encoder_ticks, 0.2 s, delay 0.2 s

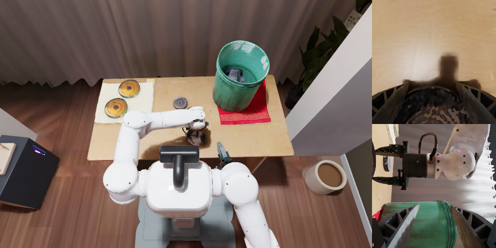R joints -141 -68 91 -108 -86 -9 -54, 272 -188 152, 88 37 31, -32 -3 95, 47. L joints 17 -85 13 -76 -150 6 70, 431 -69 20, 25 2 -97, 8 -100 0, 68. Camera -191 -34 1238, 47 1 -88, 0 -100 -2
445,1269,3086,824,1073,1951,1436,47,2237,1085,2195,1186,345,2113,2842,68

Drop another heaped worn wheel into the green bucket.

355,1237,3057,789,1035,2000,1515,46,2223,1100,2227,1090,388,2175,2809,68
